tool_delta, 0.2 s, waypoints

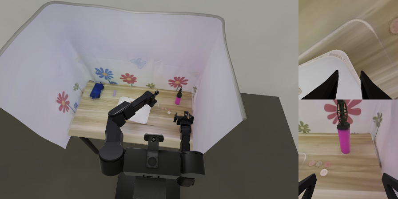R 287 1187 596, 5 37 93, 100 2 -6, 99. L 39 1272 729, 10 99 8, 76 -3 -65, 33. Camera 1329, 2 85 52, 100 -2 0

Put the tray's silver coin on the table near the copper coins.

L478443491502495477499
